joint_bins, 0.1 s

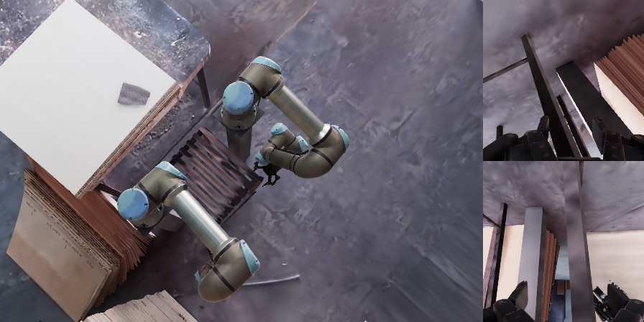R joints -87 21 103 -187 -155 120, -216 -186 -462, 14 91 -39, -99 15 -1, 88. L joints -94 -6 105 -149 -97 -155, -276 199 -444, 64 9 -76, 30 89 35, 53. Camera -397 125 1797, 13 -14 -98, -73 -68 0

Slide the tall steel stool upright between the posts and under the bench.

134 119 133 142 131 139 255 129 123 128 133 128 114 255
